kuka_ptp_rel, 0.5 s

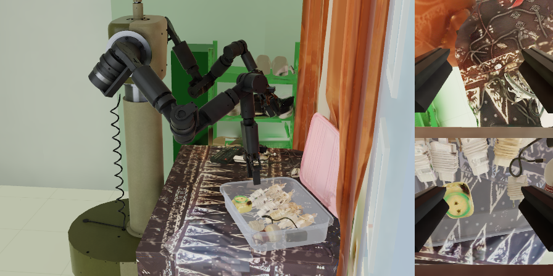R joints -41 59 56 -94 45 115 18, 518 -373 147, 12 -8 -99, 23 -97 11, 67. L joints -119 -90 127 -110 -8 104 -21, 613 250 196, 48 -17 -86, -35 -94 0, 65. Torso joints 48. Base. Camera 494 -1930 864, -8 94 -34, 100 9 0

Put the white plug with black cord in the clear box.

R: PTP_REL {A1 -1.32, A2 16.05, A3 -0.94, A4 -0.20, A5 -6.08, A6 2.99, A7 14.92}
R: GRIP(69.7)
L: GRIP(66.0)
